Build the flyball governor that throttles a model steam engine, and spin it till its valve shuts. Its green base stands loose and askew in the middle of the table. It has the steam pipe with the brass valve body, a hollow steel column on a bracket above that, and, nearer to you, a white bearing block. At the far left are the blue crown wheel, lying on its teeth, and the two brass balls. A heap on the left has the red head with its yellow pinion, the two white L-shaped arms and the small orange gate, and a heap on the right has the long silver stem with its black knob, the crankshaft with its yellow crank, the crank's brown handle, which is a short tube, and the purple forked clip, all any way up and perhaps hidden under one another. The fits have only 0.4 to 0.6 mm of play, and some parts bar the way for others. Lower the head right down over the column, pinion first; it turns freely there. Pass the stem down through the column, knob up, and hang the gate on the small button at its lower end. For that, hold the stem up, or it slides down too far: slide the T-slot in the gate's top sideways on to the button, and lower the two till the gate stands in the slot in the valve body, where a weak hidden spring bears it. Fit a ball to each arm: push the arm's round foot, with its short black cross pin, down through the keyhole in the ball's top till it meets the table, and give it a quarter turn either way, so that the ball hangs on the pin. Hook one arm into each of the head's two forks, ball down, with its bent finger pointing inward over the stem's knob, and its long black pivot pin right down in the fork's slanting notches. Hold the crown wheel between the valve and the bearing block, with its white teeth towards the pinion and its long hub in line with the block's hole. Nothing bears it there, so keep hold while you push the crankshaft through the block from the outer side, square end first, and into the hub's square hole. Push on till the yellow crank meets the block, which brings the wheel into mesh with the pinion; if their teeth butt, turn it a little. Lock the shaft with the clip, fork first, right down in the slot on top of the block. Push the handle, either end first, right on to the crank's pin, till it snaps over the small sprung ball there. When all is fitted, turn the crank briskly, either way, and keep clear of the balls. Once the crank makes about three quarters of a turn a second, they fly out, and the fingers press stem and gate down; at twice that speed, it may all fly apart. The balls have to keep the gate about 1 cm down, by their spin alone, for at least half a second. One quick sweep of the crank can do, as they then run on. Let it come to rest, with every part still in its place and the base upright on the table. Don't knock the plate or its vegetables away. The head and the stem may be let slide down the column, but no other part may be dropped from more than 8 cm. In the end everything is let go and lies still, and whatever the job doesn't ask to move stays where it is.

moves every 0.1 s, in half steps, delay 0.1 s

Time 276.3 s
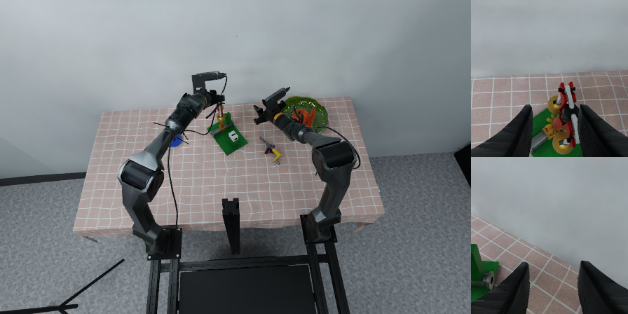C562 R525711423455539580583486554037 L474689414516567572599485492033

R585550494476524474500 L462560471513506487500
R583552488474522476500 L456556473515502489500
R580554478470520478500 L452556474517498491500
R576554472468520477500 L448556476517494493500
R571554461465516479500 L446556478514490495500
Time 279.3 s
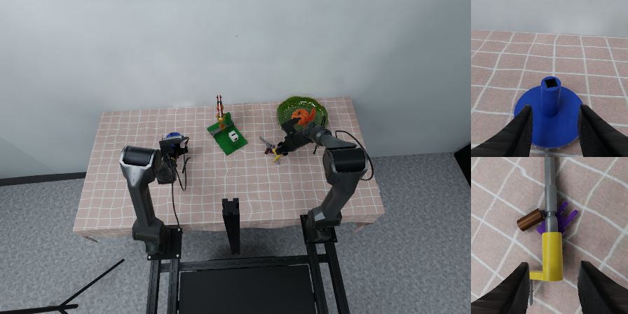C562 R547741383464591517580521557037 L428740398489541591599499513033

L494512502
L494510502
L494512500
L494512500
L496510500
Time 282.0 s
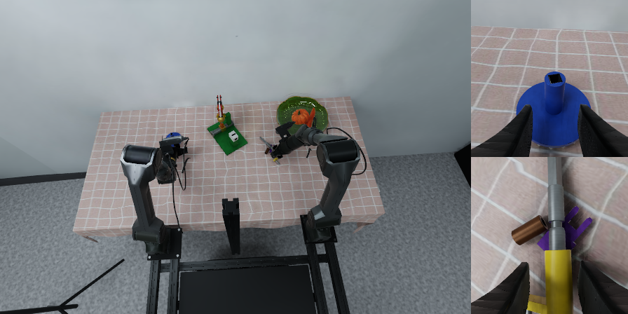C562 R543750385464592516580522557037 L427742398488542590599500513033

hold
hold
R500502498500500500463
R500502498500500500463
R500502498500500500478
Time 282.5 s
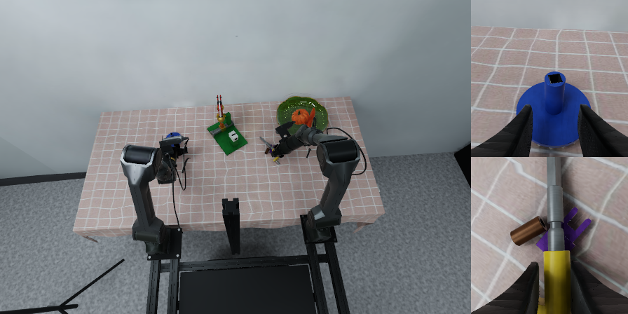C562 R543750385464592516579521557019 L427742398488542590599500513033

R500500498500500500482
R500500498500500500482
R500500500500500500482
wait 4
R506488498
R510474499
R510452497
R508432499
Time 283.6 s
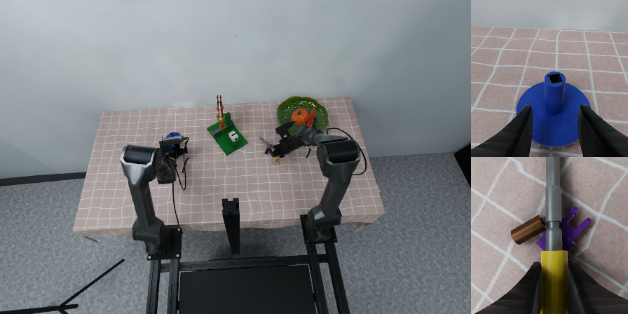C562 R544749384464592516579521557019 L427742398488542590599500513033

R508420503
R508416507
R506436506
R506460506
R504476506
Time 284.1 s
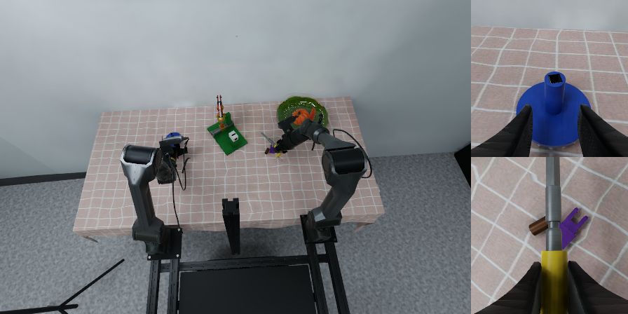C562 R544738383464592515579521557019 L427742398488542590599500513033

R503482508
R503482510
R503480510
R503484508
R502490504
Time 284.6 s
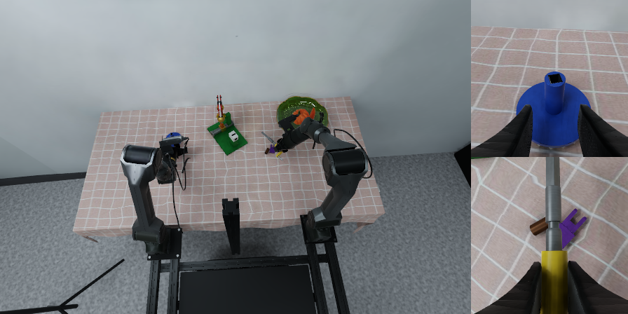C562 R545737384464592516579521557019 L427742398488542590599500513033

R502496502
hold
hold
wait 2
L496494504502510502500
L491490507504522502500
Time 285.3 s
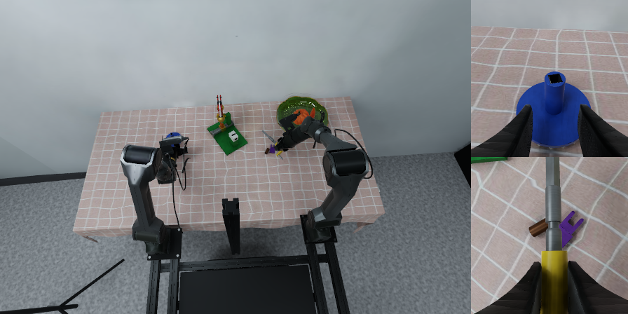C562 R545736384464592516580521557019 L426742398488542590599500513033

L490486505504532500500
L492484499502538500500
L495486488502540498500
L496484480500540498500
L498490472500540498500
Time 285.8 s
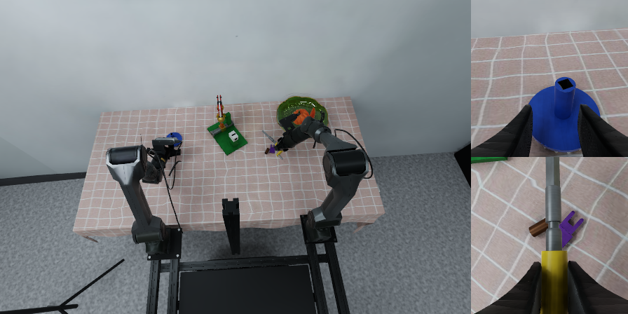C562 R545736384464592516580521557019 L423741398510541591599501489033

L500492468498540500500
L504494478498528500500
L508496499500516500500
L505496514
L505500518
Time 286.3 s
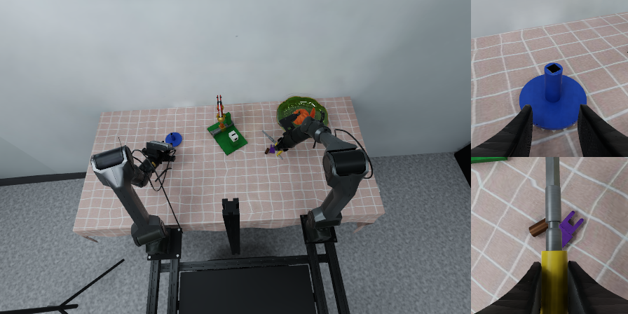C562 R545736384464592516580521557019 L423740394526541588596501472033

L507508519
L509512517498502498500
L507510519
L505508516
L505506510
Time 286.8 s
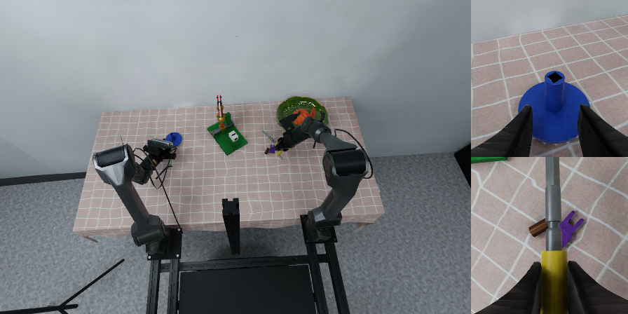C562 R545736384464592516580521557019 L424741397527540588595501470033

L504506506
L502504504
L500504502
hold
L500502504
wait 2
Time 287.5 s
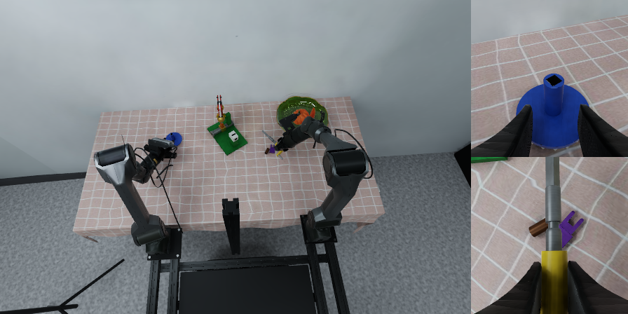C562 R545736384464592516579521557019 L424742398527540587595500470033

hold
hold
hold
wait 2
L505506514
L508510525
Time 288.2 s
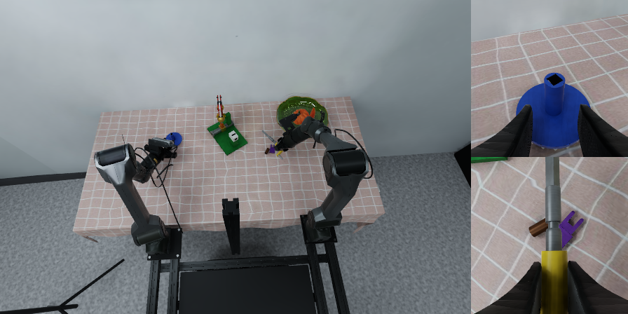C562 R545736384464592516579521557019 L424742399527541587595500470033

L510514529
L506512527
L503508516
L503508512
L503508512
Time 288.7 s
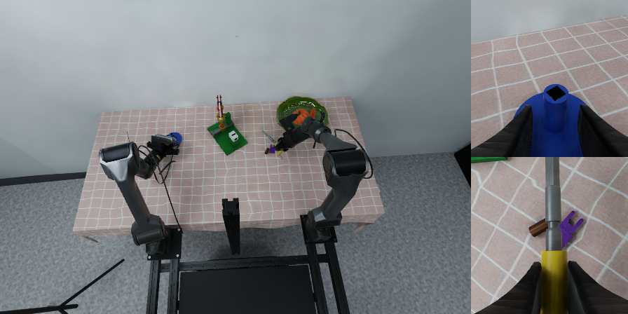C562 R545736384464592516579521557019 L426744404527541587595500470033

L505508514
L505508516
L505508514
L503506510
L502504506
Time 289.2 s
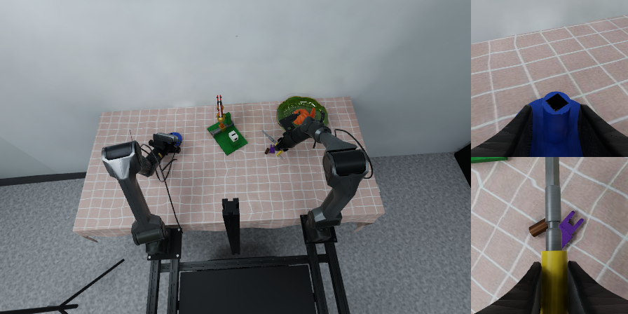C562 R545736384464592516579521557019 L427746407527541587595500470033

hold
hold
hold
hold
L500500500500500500466
L500500500500500500466
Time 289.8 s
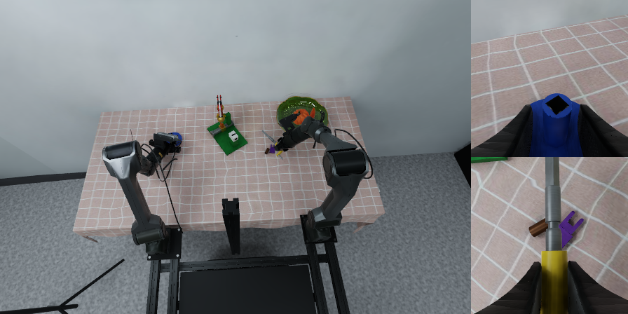C562 R545736384464592516579521557019 L427746407527541587596500470019

L500500500500500500481
L500500500500500500483
L500500500500500500483
L500500500500500500483
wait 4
L497492492
L493482483
L491462481
L495444482
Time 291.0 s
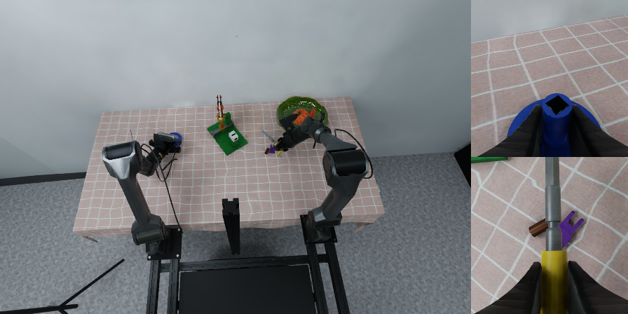C562 R545736384464592516579521557019 L427744406527541587596500471018

L495432484
L495432484
L495454488
L497476490
L497492492
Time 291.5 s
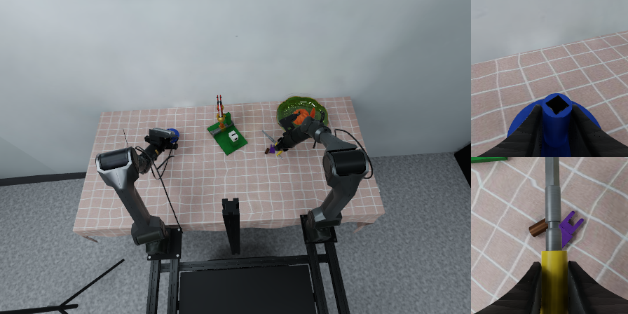C562 R545736384464592516579521557019 L426734405527541587595500470018

L497494492
L497494492
L498492494
L498494496
L500496498
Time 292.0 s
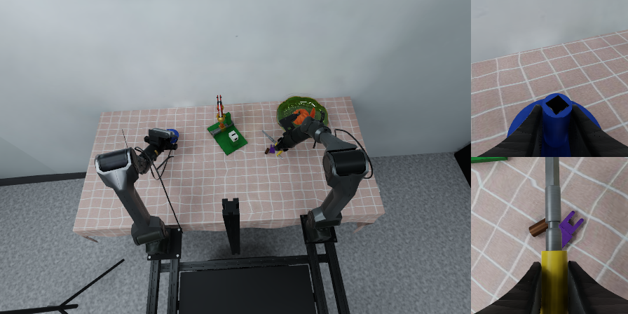C562 R545736384464592516579521557019 L426734404527541587595500470018

hold
hold
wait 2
R489480491498500504490 L506470500502504506490
R477462484495500510490 L512444501503506512490
R458470471493498517490 L524454502506512525490
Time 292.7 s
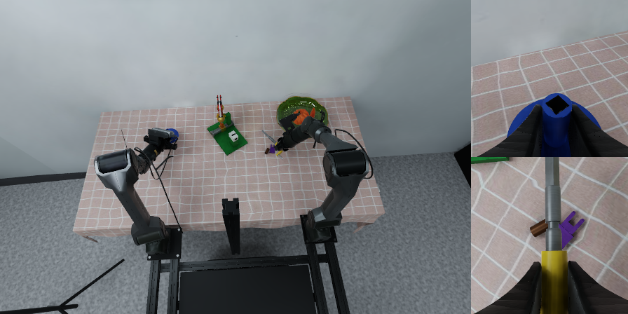C562 R544733384463591516579522558019 L426730403527541587595503469018

R443486460490498523490 L534478505508518533490
R434502451488500527490 L542498507509522541490
R430512444486498529490 L543502509511524545490
R430514442486500529490 L541502511513522545490
R430512442488502531490 L539500511515522543490
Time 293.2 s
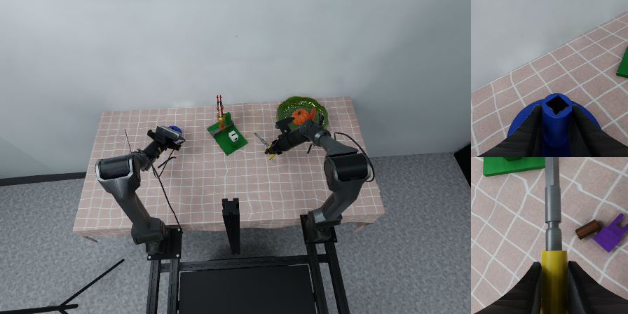C562 R533732376448585510574539555019 L433728403529544585586528456018

R432512443488504531490 L539500511515522541490
R436512445488506531490 L541502509515522541490
R435512457490512529490 L542504507515522541490
R433512465490516529490 L542504507513522543490
R440510495492512519490 L542508505513524543490
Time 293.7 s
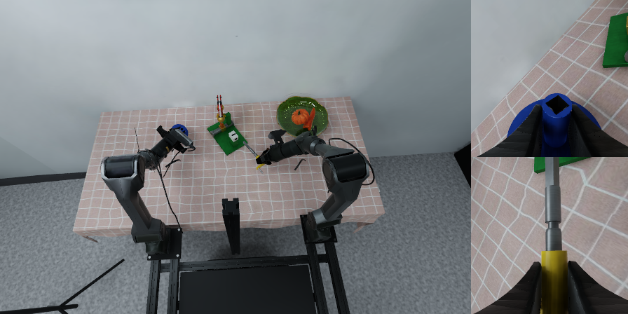C562 R520734366431572508566557548019 L442728403531543584566554448018

R452510520493508512490 L542508503513524541490
R472510520494504504490 L542506503515524541490
R485508511 L542508501513524541490
R494508502 L544510501513524541490
R496510498 L544512499513524541490
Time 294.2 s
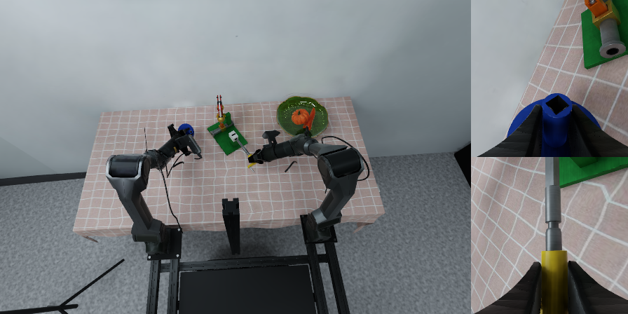C562 R514734369428569509565561546019 L450730402534545582537574444018

R496508498 L544510499513524539490
R496508498 L544512497513524539490
R496506498 L544514495513524539490
R498504498 L544514495513524539490
L543516493513526539490
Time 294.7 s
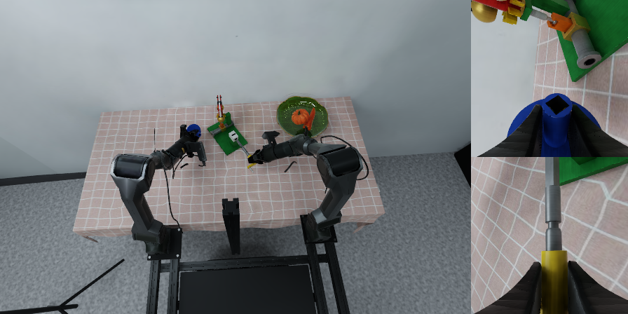C562 R514735369428569508565562544019 L459731400537546581506585448018

L543516493513526539490
L545516491513526539490
L545516489513526539490
L547516492513526539490
L549516492515528539490
